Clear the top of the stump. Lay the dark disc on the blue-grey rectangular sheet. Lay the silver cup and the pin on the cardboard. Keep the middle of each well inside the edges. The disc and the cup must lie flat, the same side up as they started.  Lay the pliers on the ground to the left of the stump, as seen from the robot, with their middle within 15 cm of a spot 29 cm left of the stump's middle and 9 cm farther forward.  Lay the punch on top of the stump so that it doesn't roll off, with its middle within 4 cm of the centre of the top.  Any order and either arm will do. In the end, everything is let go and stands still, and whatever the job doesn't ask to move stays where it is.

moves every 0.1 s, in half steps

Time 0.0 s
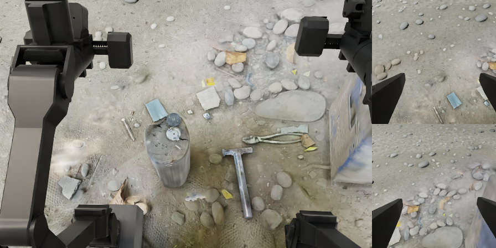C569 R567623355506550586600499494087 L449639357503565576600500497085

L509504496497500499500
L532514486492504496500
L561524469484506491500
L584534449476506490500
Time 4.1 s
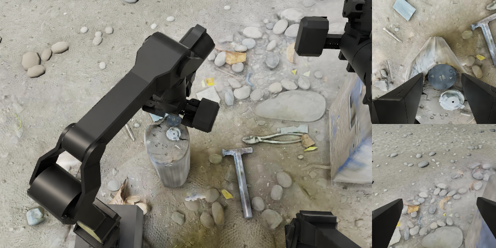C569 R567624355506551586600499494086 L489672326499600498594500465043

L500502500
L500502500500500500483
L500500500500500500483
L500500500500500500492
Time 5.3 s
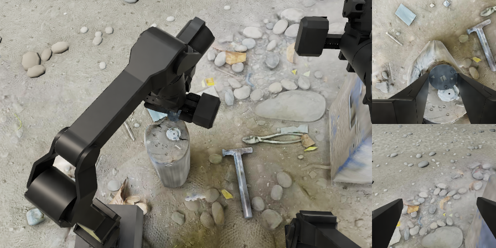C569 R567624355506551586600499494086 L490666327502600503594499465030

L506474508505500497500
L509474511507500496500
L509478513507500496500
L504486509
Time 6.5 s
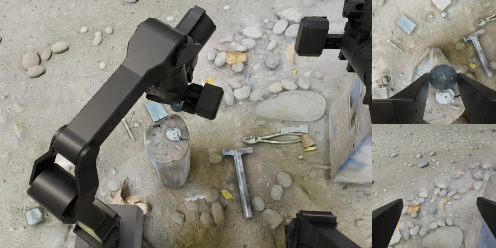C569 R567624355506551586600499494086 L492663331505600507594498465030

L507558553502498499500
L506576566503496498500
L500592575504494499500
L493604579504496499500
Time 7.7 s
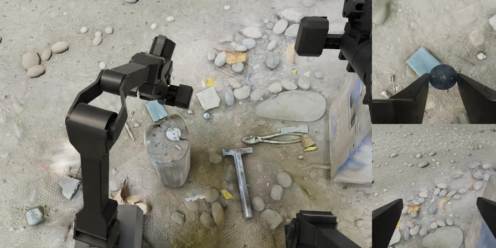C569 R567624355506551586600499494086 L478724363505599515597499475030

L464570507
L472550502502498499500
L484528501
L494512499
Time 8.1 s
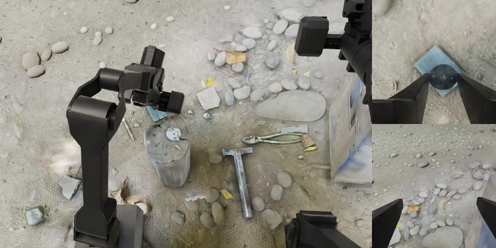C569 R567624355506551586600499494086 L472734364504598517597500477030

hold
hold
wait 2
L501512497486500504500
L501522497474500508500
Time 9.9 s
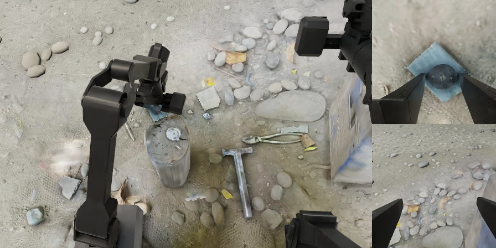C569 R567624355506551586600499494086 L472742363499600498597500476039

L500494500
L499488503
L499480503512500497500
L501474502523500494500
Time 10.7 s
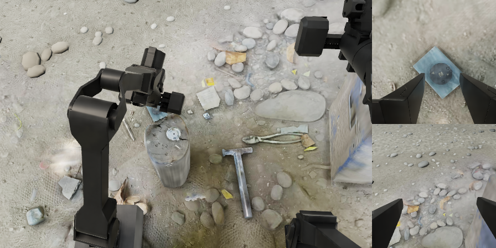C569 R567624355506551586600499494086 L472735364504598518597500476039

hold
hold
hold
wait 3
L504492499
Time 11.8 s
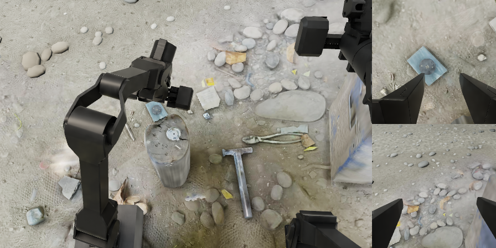C569 R567624355506551586600499494086 L479720362504598520598501479039

L560354457508488497500
L559344437509488496500
L549340419509486496500
L533344403510486493500
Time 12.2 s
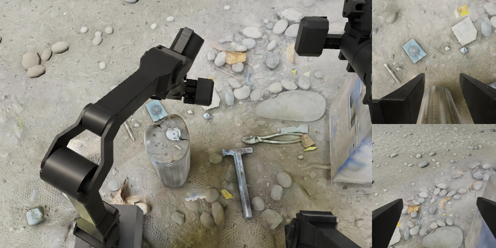C569 R567624355506551586600499494086 L490689349504596527599500488039

L518356394510488493500
L499374395509488492500
L486394401507488493500
L481414414507492493500
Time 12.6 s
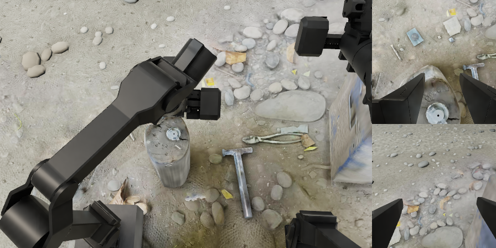C569 R567624355506551586600499494086 L491666331506594533600496495039

L480440434506494494500
L486468461
L494486484
L498498497
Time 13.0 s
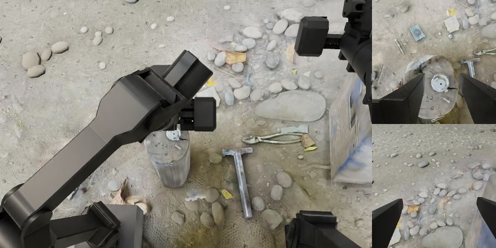C569 R567624355506551586600499494086 L488657322507593535600494497039

hold
hold
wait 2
L502508496498498501500
L503518491495498503500
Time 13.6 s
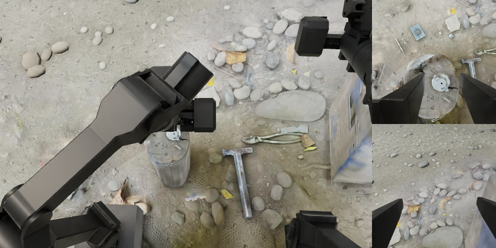C569 R567624355506551586600499494086 L488658321506593535600494498039

L504522488493500504500
L505524489493500504500
L503526491495500503500
L503526493495500503500
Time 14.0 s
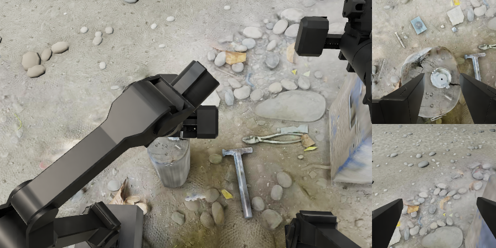C569 R567624355506551586600499494086 L489663319503595531600497498039

L502526496496500505500
L502526496496498505500
L502528496
L502528499
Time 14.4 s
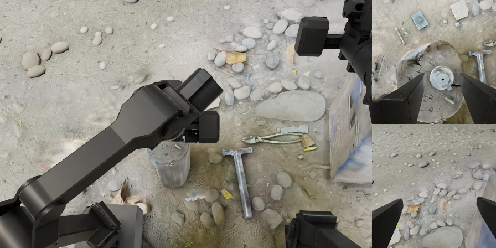C569 R567624355506551586600499494086 L489669318500596529600500499039

L502520499
L502514499
L500508500
L500506500
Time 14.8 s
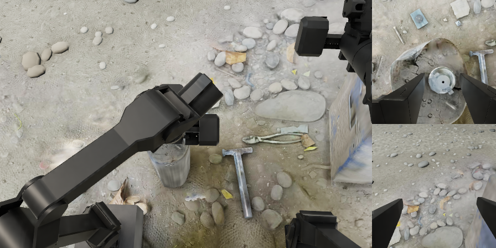C569 R567624355506551586600499494086 L489671318500596529600500499039

L500504500
L501504502
L501500502500500500485
L500500500500500500485
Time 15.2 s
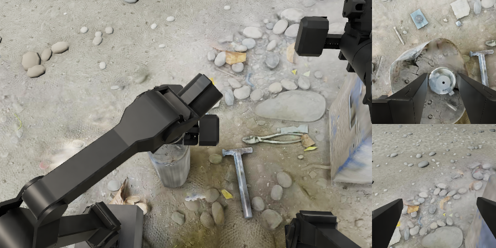C569 R567624355506551586600499494086 L489672318500596529600500499030

L500502500500500500492
hold
L500496500
L499492498
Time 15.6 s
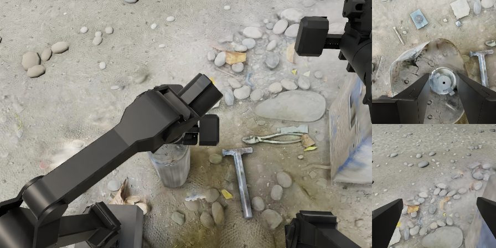C569 R567624355506551586600499494086 L489671318500596529600500499028

L503480501509500492500
L504470502518502483500
L501468502521500481500
L501466502522500483500
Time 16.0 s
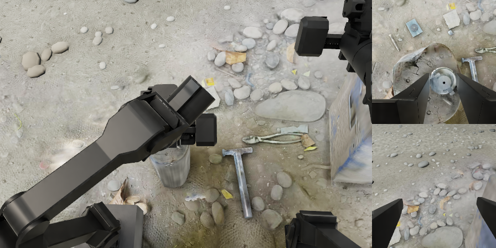C569 R567624355506551586600499494086 L489667318510592539600491498028

L501466502524500482500
L501468502523500480500
L500480500514500488500
L500492500
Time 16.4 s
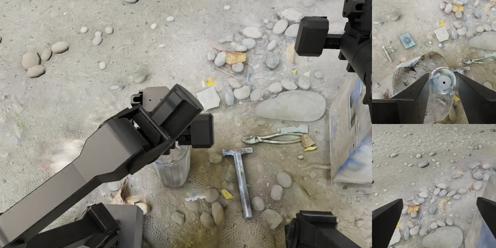C569 R567624355506551586600499494086 L489662318518585549598481496028

hold
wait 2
L503500505
L514502514498504501500
L528510532499506506500
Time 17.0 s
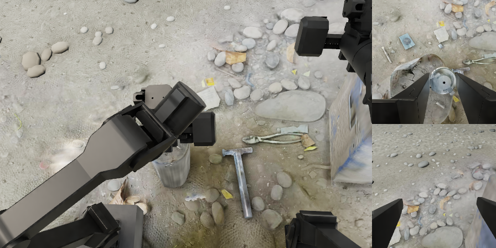C569 R567624355506551586600499494086 L491662320518586549598482495028

L543518546500512507500
L552530559498514508500
L559540574497516509500
L561556584496518512500
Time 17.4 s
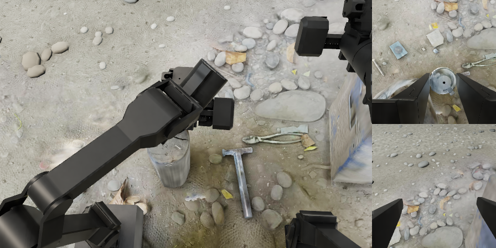C569 R567624355506551586600499494086 L502670333517588545598488486028

L561570594498522511500
L559586598498524511500
L553602600497524509500
L544612598497522509500
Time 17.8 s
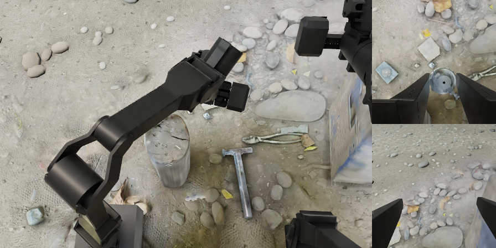C569 R567624355506551586600499494086 L512688352518590540595494470028

L535620595497522509500
L524626585497522509500
L514626575498522508500
L506620563499520506500
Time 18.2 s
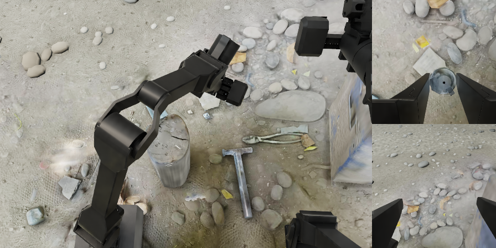C569 R567624355506551586600499494086 L516714368518592535590499456028

L500608550499516503500
L497590536499514503500
L497566524499510503500
L497538514499506503500
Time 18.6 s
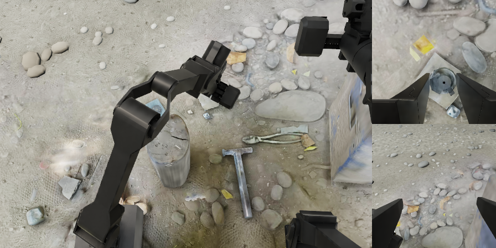C569 R567624355506551586600499494086 L515730375519593532586500449028

L499516506
L499504503
hold
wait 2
L500512500495500503500
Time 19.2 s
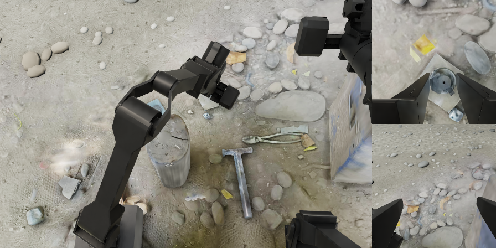C569 R567624355506551586600499494086 L515732375519593532586500449028

L502524499487502506500
L502516499491502504500
L499516498493500504500
L501520497493500504500
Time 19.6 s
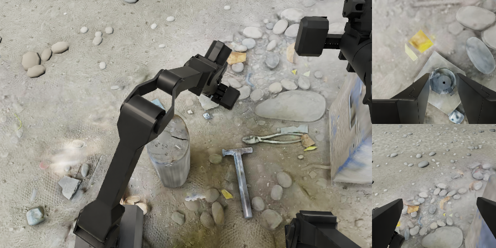C569 R567624355506551586600499494086 L516736375516595526585500448028

L500520500493500504500
L498516501
L498512501
L500508500
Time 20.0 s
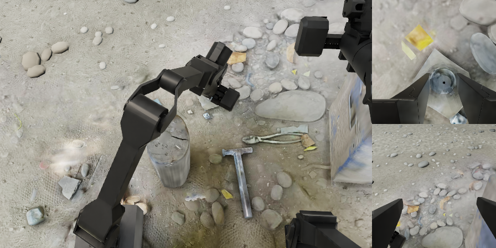C569 R567624355506551586600499494086 L515739375515596524585500448028

L500506500
L500504500500500500513
L500502500500500500513
L500500500500500500508
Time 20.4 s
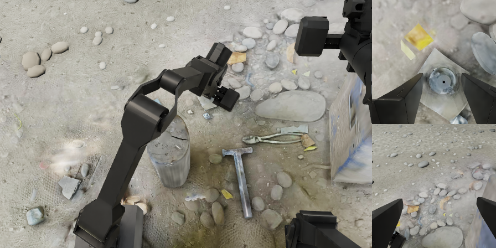C569 R567624355506551586600499494086 L515739375515596524585500448042

hold
L500496500
L500492500
L500482500505500497500
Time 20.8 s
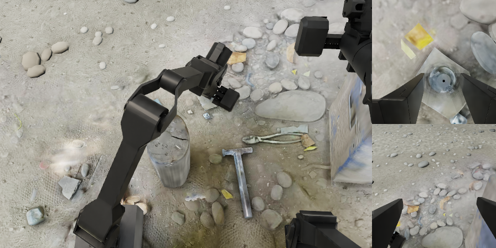C569 R567624355506551586600499494086 L515738374515596524585500448040

L502472499510500493500
L500468500513500491500
L500470500512500492500
L501482502507500496500
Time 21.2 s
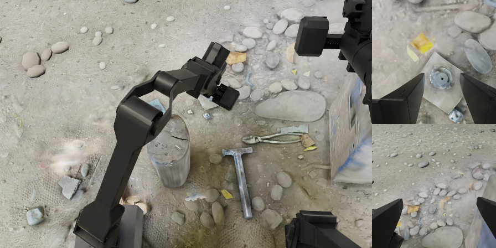C569 R567624355506551586600499494086 L516733375520593531585500448040

L501492502
hold
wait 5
L501494497500502500500
L502484492502508503500
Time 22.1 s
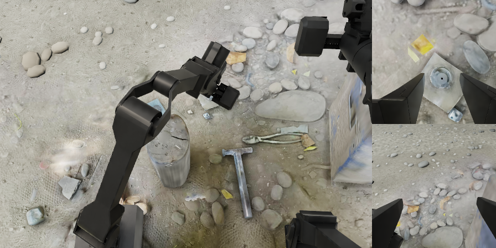C569 R567624355506551586600499494086 L516732375520593532585500447040

L504466485502518506500
L505446479502528511500
L506432469503536512500
L505418461504542514500
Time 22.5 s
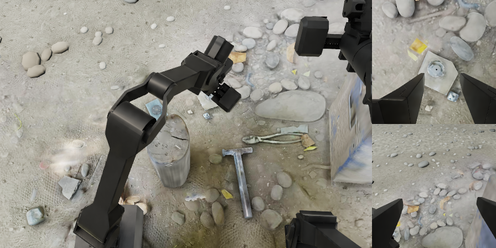C569 R567624355506551586600499494086 L517720370520594529573506432040

L503410450503548515500
L496402440502554518500
L491396433504558517500
L486394425506560516500
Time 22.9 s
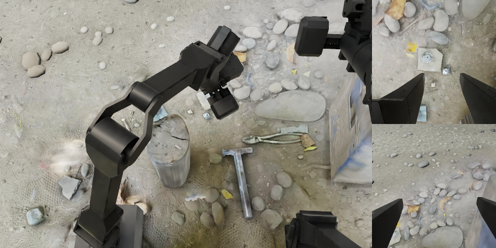C569 R567624355506551586600499494086 L516700359520595524541514410040

L478396416507562517500
L470400409505564518500
L465404405504564517500
L461410406504562514500
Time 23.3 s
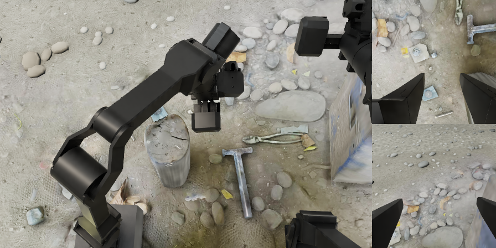C569 R567624355506551586600499494086 L511679341520596518497519402040

L456418406505560511500
L454428406505558511500
L455438412504554509500
L456448421503546508500
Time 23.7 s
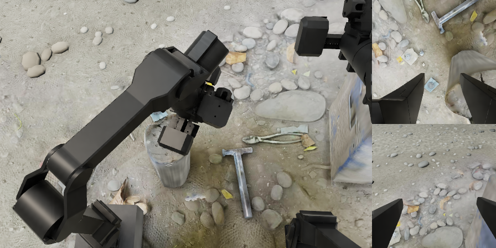C569 R567624355506551586600499494086 L502664323520597513459520411040

L460458433503540508500
L463468445502534506500
L475478459502526503500
L486488476501514502500
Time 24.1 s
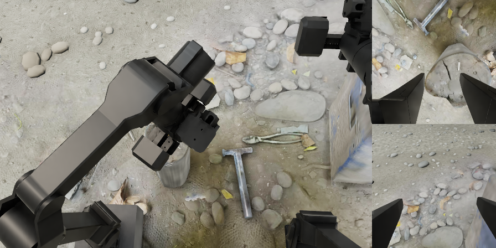C569 R567624355506551586600499494086 L496658313519598510441519422040

L495496489
hold
hold
hold
hold
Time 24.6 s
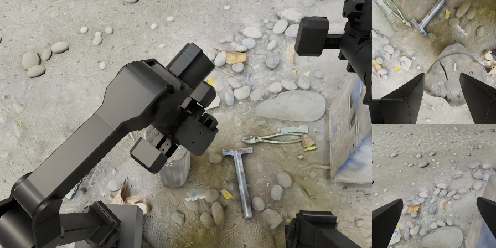C569 R567624355506551586600499494086 L496658312519598509440519422040

L495508496498502504475
L489518495493500507475
L488524493491500511487
L491526494489502512508
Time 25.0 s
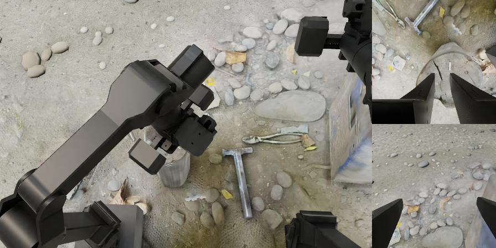C569 R567624355506551586600499494086 L494661311514599505439513422017

L493526493491502511500
L493528493489502509500
L495528496488502511500
L496526498489502512500
